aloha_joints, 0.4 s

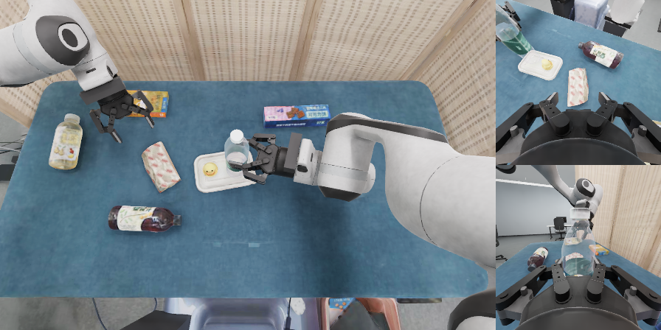R joints -8 36 18 -120 95 111 159, 549 54 135, 13 98 -12, 99 -13 -1, 55. L joints 31 45 -22 -80 1 91 108, 579 342 126, -46 -34 -82, -60 80 0, 85. Camera 287 1 760, 35 3 -94, 12 -99 1
[0.537, 0.785, -0.387, -1.398, 0.010, 1.583, 1.893, 1.00, -0.144, 0.621, 0.308, -2.096, 1.663, 1.944, 2.782, 0.64]

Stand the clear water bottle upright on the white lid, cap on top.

[0.537, 0.785, -0.387, -1.398, 0.010, 1.583, 1.893, 1.00, -0.141, 0.631, 0.305, -2.086, 1.660, 1.949, 2.780, 1.00]
